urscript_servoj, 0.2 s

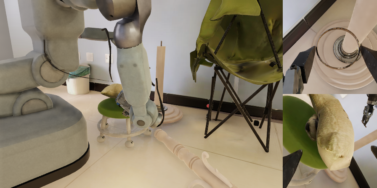R joints -87 12 -16 89 -45 44 54, 235 -256 284, 50 85 -17, 56 -17 81, 100. L joints 5 -47 39 -85 -78 43 -14, 664 125 342, 58 -32 -75, -48 -88 1, 66. Camera -324 -976 591, 62 72 -29, 76 -65 1
servoj([-1.5175, 0.2072, -0.2734, 1.5532, -0.7826, 0.7597, 0.9367]) # right
rq_move(3) # right
servoj([0.0850, -0.8209, 0.6816, -1.4896, -1.3587, 0.7564, -0.2494]) # left
rq_move(88) # left

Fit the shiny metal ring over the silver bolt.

rq_move(0) # right
servoj([-0.1069, -0.7697, 0.8185, -1.5668, -1.5572, 0.7584, -0.3525]) # left
rq_move(96) # left
